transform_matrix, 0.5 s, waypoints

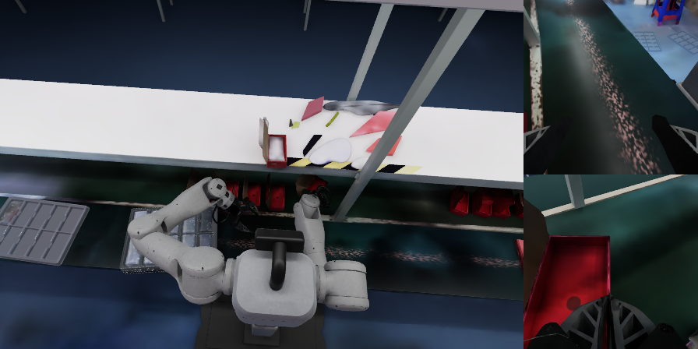R 529 -240 93, 66 -40 -64, -53 -85 -2, 3. L 316 77 150, -26 -71 -65, -94 34 1, 82. Camera -174 42 1321, 54 2 -84, 7 -100 2
right matrix: 0.534 -0.525 0.662 0.529 -0.345 -0.851 -0.396 -0.240 0.772 -0.017 -0.636 0.093; gripper: 0.003
left matrix: -0.218 -0.940 -0.262 0.316 -0.616 0.341 -0.710 0.077 0.757 0.006 -0.653 0.150; gripper: 0.082

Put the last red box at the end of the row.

right matrix: 0.553 -0.473 0.686 0.530 -0.305 -0.881 -0.361 -0.236 0.775 -0.010 -0.631 0.094; gripper: 0.000
left matrix: -0.219 -0.940 -0.262 0.316 -0.615 0.342 -0.710 0.077 0.757 0.006 -0.653 0.150
